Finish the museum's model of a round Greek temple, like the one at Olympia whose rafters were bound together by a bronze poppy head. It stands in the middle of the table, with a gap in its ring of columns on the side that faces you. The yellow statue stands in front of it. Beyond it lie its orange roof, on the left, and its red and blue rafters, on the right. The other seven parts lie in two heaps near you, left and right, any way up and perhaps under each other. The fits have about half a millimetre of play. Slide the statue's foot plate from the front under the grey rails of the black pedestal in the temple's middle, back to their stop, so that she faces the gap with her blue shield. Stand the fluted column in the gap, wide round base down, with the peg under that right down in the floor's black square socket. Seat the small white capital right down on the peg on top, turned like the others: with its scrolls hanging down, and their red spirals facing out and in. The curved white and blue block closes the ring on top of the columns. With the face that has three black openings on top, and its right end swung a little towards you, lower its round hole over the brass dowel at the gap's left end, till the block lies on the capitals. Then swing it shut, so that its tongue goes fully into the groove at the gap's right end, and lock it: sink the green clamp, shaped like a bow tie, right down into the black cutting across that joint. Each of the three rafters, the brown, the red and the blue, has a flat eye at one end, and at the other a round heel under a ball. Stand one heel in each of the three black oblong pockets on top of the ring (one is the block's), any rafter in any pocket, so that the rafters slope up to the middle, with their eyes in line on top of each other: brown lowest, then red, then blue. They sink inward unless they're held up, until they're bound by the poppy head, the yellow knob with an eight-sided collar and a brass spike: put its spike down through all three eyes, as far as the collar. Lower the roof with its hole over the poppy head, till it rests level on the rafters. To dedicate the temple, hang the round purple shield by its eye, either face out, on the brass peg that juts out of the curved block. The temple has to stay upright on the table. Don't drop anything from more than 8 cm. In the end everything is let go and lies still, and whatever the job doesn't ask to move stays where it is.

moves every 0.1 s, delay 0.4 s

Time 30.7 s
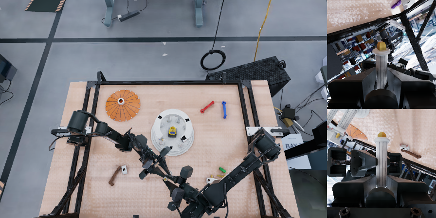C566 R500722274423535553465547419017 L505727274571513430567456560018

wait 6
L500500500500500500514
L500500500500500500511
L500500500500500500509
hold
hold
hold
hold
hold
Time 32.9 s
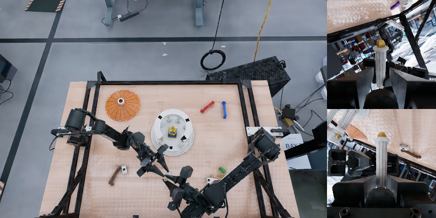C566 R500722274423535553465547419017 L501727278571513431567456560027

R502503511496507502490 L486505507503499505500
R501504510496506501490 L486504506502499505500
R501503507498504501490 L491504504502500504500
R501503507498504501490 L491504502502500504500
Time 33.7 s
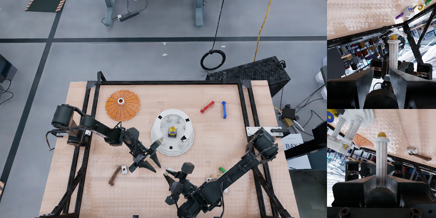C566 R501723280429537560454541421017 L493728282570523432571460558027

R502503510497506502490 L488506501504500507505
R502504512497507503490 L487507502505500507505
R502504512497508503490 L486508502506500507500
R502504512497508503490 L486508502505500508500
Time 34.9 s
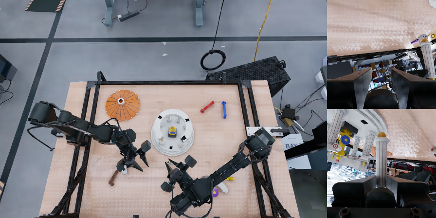C566 R504727293445539574429524434017 L477736284558555440581471551032

R503505513498508504490 L486507502507501507500
R502505513497509504490 L486506502507501507500
R502503509498506503490 L490504502504501505500
R501503510499505504490 L490504501504502505500
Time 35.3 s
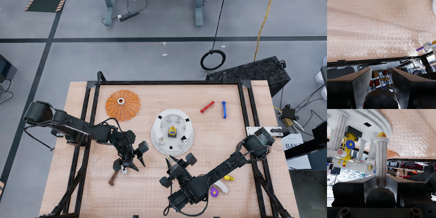C566 R505729298449537577422518440017 L472738285552564443584475549036

R502505511499506504490 L489506502505502506500
R503505514499508505490 L486507502507502507500
R503505514499508505490 L486507502507502507500
R501503509499505504490 L491503501504501505500
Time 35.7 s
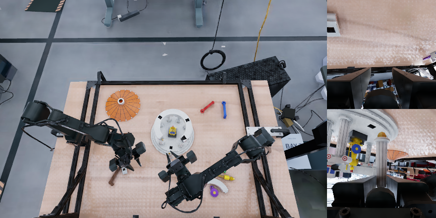C566 R506730302455537581416513447017 L468739286546571447586479546036

R501503509499503502490 L493503501503501504500
R501504511500502502490 L492503501504501504500
R502506514500503502490 L490505502505502505500
R502507514500503502490 L490505502505502505500
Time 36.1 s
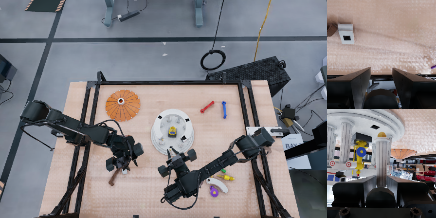C566 R506732307461535585410506456017 L462742286537580452589483542036

R503506514500503502490 L491505502505502505500
R502506512500503502490 L491505501505502504500
R501503506 L490504501505502504500
R500500502 L490504501505502505500
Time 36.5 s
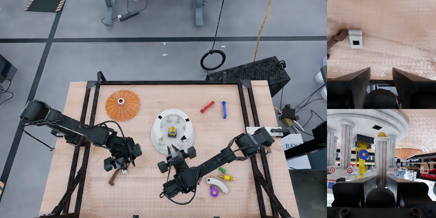C566 R507734312463535586409505459017 L459743287531584456591486539036

L491504502504502505500
L491504502504502504500
L492504501504502504500
L493504501504502504500
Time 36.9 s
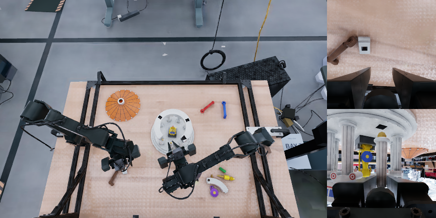C566 R507735315464534587408502461017 L455745287525589462593490536036

L495503501503501503500
L494503500502501503500
L495502500502501503500
L495502501503502502500
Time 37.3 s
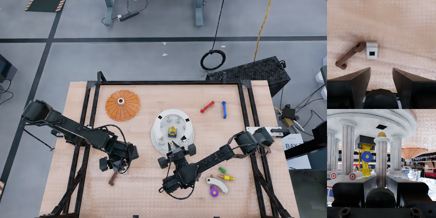C566 R507735315464534587408502461017 L452746288519592466594493532036

L496502501503502502500
L495503501503501503500
L495503500502501503500
L495503501502501502500
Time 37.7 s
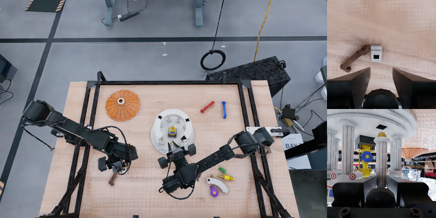C566 R507735315464534587408502461017 L450747288515594469595495531036

L495502501502501502500
L495503501503501503500
L495502501503501503500
L495502501502502502500
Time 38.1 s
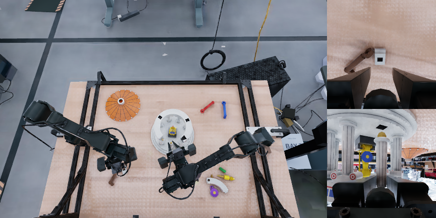C566 R508735315464534587408502461017 L448748288511595471596497529036

L496502501
L498501500
hold
hold
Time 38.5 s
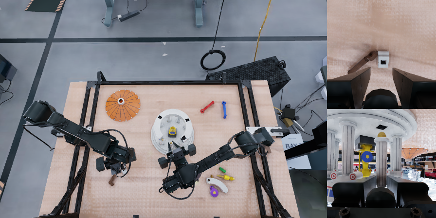C566 R508735315464534587408502461017 L446749289508596475596499527036

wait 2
R500503501500499500490
R500505500
R500505500500498500490
R500504500499497500490
R500504500
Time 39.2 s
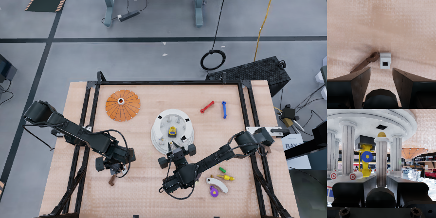C566 R508735315464534587408502461017 L446749289507596475596500526036

R500504500
R500504500
R500505500
R500505500
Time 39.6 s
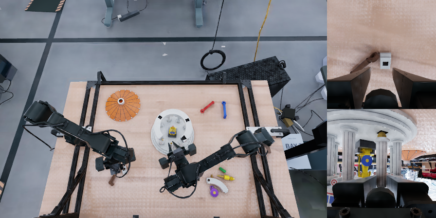C566 R507737315461534585409502458017 L446749289507596475596500526036

R500505500
R500506499
R501506500
R501504500
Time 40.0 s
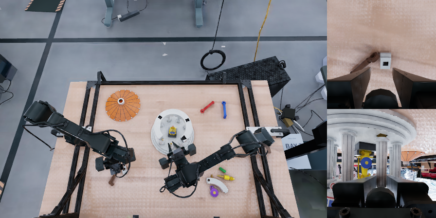C566 R508738315461534586409502458017 L446749289507596475596500526036

R501504500
R500504500
R501504500
R501504500
